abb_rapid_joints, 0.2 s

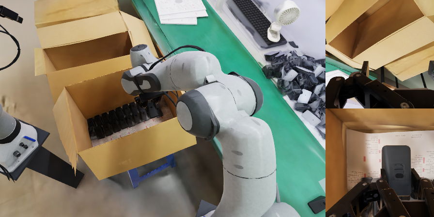R joints 35 45 17 -94 -12 121 13, 388 -10 2, -21 -19 -96, -71 71 1, 38. L joints 2 -63 9 -161 5 126 7, 350 533 397, 49 1 -87, 0 100 1, 87. Camera -73 -268 962, 44 18 -88, 39 -92 0
T_ROB_R: MoveAbsJ [35.3,45.0,16.9,-94.4,-12.3,120.8,12.9], vmax, fine, tool0;
T_ROB_R: g_MoveTo 37.8;
T_ROB_L: MoveAbsJ [2.0,-63.5,8.8,-160.7,5.3,126.1,7.2], vmax, fine, tool0;
T_ROB_L: g_MoveTo 87.2;

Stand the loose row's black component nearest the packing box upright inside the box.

T_ROB_R: MoveAbsJ [37.0,52.2,15.0,-91.2,-14.0,124.9,13.6], vmax, fine, tool0;
T_ROB_R: g_MoveTo 0.0;
